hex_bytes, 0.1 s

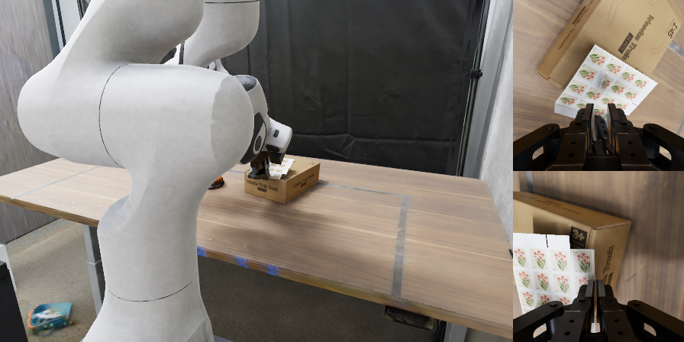R 23 340 933, 17 80 57, -35 59 -72, 2. L -10 274 982, 50 87 1, 87 -50 3, 14. Camera 427, 0 34 94, 100 0 0

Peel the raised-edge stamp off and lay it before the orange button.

800800800800800800FFE800800800800800800D65
